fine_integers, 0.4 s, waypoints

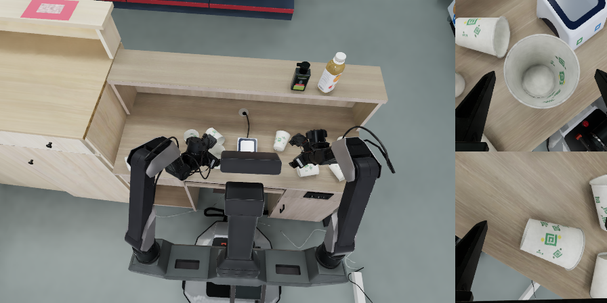R 373 -272 128, 44 13 -89, 58 -79 17, 106. L 369 102 151, 59 -50 -64, -63 -78 2, 90. Camera -142 45 1158, 46 0 -89, 2 -100 1
37316,-27199,12771,28598,10029,7399,10600,36887,10192,15062,24544,-8604,11382,8966

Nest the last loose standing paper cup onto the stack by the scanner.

37316,-27199,12771,28598,10029,7400,10600,35720,14820,17562,23926,-8596,11278,9496
